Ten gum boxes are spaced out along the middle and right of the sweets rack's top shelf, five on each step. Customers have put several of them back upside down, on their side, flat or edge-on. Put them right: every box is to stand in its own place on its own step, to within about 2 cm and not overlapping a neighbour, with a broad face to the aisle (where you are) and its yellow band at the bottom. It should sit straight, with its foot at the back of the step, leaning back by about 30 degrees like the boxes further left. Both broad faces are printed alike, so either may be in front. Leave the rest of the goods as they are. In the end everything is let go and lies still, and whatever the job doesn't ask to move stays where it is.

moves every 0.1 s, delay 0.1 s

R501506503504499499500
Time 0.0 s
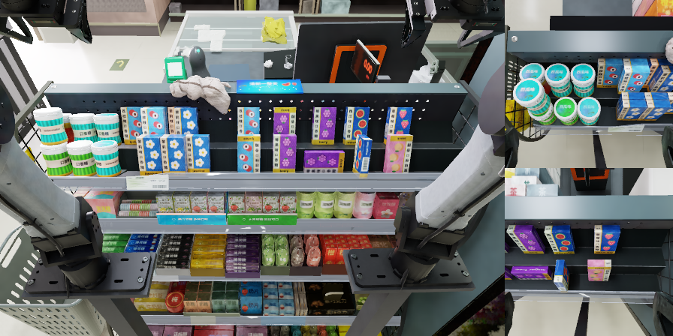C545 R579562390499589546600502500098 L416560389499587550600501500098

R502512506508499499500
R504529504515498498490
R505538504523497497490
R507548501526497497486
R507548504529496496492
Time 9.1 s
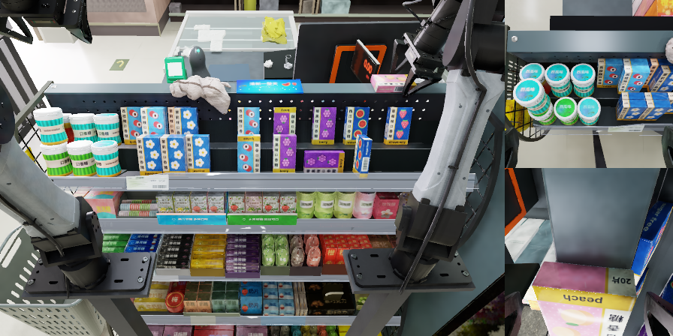C545 R588600421477597510502511401086 L416560389499587550600501500098

R500475497508486496500
R500460498515475492500
R499455500520456485500
R498453500522440478500
R495462499520429474500
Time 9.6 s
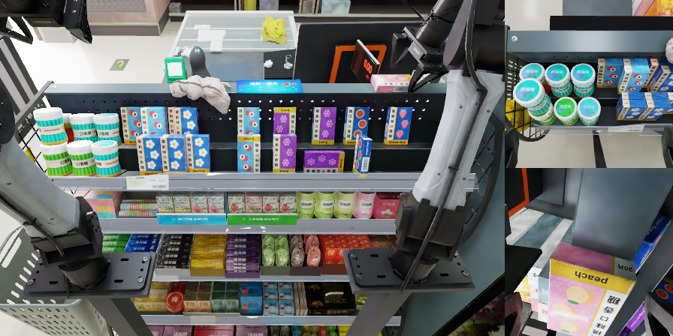C545 R587593421482597514535520408086 L416560389499587550600501500098

R495473499516424472500
R496482499511422472505
R497486498508422471505
R497486498506421472506
R497485498504421472500
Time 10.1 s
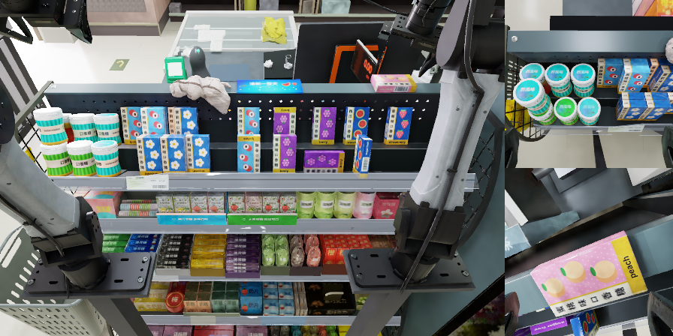C545 R583590421495599514594509468092 L416560389499587550600501500098

R497484499502421473505
R497485499500421473500
R497486499497421474500
R497486499495421474500
R496486500492423475500
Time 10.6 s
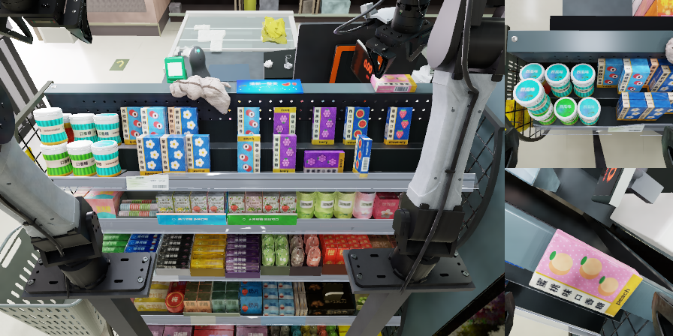C545 R580589421511599513579484559097 L416560389499587550600501500098

R496487500490426476500
R496494500490437481500
R496501500489448485500
R498512499491467491500
R498522499492482495500
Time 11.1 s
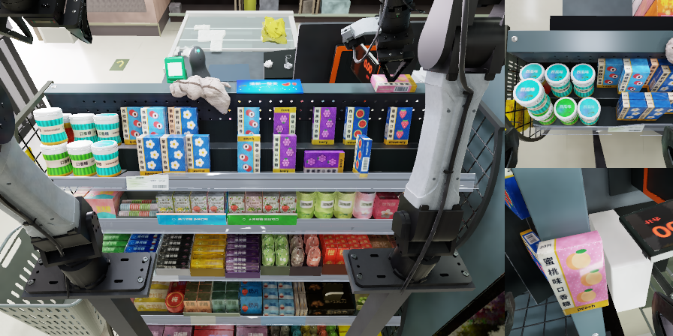C545 R577590421523596512506486599097 L416560389499587550600501500098

R499527500493492498500
R500528502495497499500
R500523503496498500500
R500518503
R499509502
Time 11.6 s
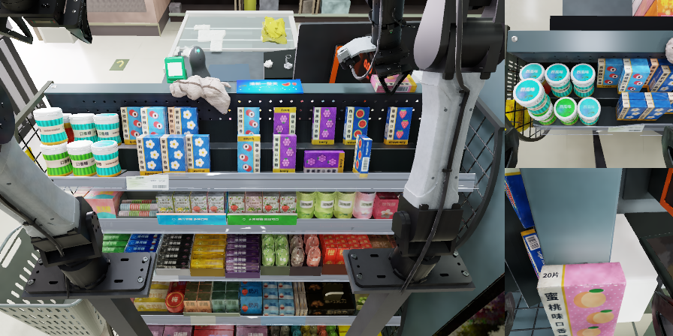C545 R577599421525597506500494600097 L416560389499587550600501500098

R499505501
R499503501
R500502500
R500502500
R499502499
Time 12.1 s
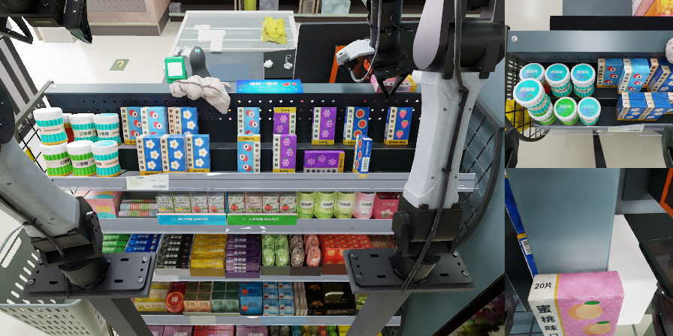C545 R577600421525597506500493600097 L416560389499587550600501500098

hold
hold
hold
hold
hold
R500498500500500500460
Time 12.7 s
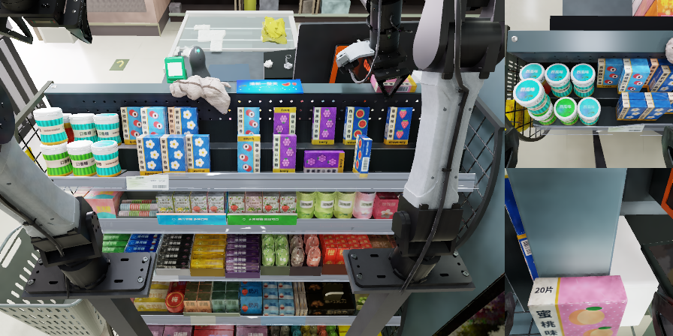C545 R577601421525597506499494600097 L416560389499587550600501500098

R500498500500500500460
R500498500500500500467
R500499500500500500487
R500498500500500500493
R500499500500500500494
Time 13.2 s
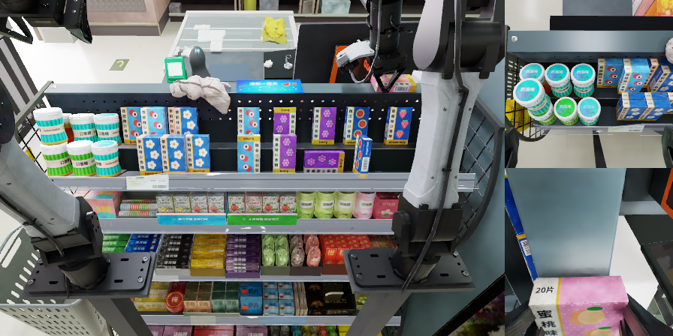C545 R577601421525597506499494600052 L416560389499587550600501500098

R500499500500500500494
R500499500500500500495
R500491500503502500505
R500484500505503500500
R501472499516512504500
R501461499527521507500
R503465492537534514500
R504475489542543519500
R507491486541548525500
